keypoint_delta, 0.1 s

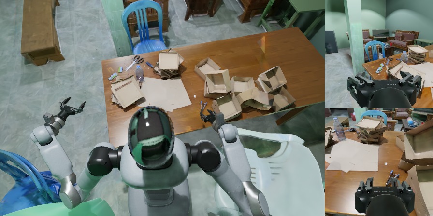R 287 1117 548, -23 62 75, 95 -4 31, 52. L -521 993 571, 30 28 91, 95 -1 -31, 102. Camera 1254, 0 89 46, 100 0 0

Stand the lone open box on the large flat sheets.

R484490569520525482495518482
